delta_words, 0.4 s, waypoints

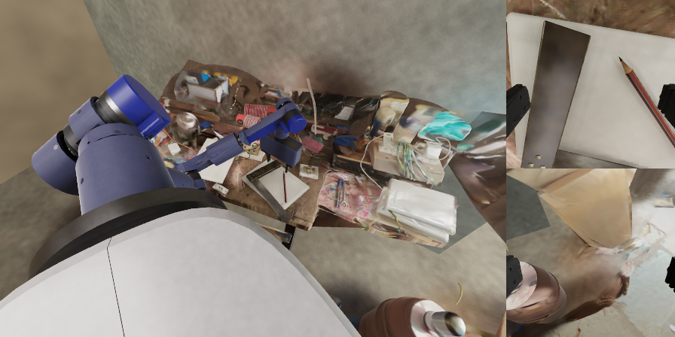R 744 709 -131, 69 59 42, 53 -1 -85, 82. L 98 688 626, 2 99 10, 79 5 -62, 78. Base. Head 60 49. Camera 723, 0 75 66, 100 0 0

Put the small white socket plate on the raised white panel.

R near 1 L right 114 up 1 tipaway 7 ccw 23 tipright 6 open 4 B500500499 E500500
